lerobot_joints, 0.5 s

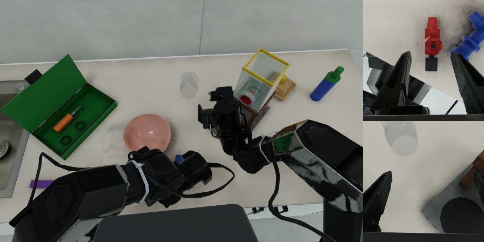R joints 32 117 -53 -42 -30 10, 461 -141 115, 88 2 -48, 2 -100 0, 87. L joints -60 125 -90 49 28 -89, 253 47 78, 30 17 -94, 51 -86 0, 45. Camera 98 -2 722, 47 -4 -88, -9 -100 0
{"right_j1.pos": 32.0, "right_j2.pos": 117.2, "right_j3.pos": -53.4, "right_j4.pos": -42.4, "right_j5.pos": -29.8, "right_j6.pos": 9.6, "right_grip.pos": 82, "left_j1.pos": -60.2, "left_j2.pos": 125.2, "left_j3.pos": -90.0, "left_j4.pos": 49.2, "left_j5.pos": 28.2, "left_j6.pos": -89.4, "left_grip.pos": 43}

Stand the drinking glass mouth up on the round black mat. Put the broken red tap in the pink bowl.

{"right_j1.pos": 31.9, "right_j2.pos": 136.5, "right_j3.pos": -94.2, "right_j4.pos": -19.8, "right_j5.pos": -28.9, "right_j6.pos": 10.0, "right_grip.pos": 83, "left_j1.pos": -60.2, "left_j2.pos": 125.2, "left_j3.pos": -90.0, "left_j4.pos": 49.2, "left_j5.pos": 28.2, "left_j6.pos": -89.4, "left_grip.pos": 44}
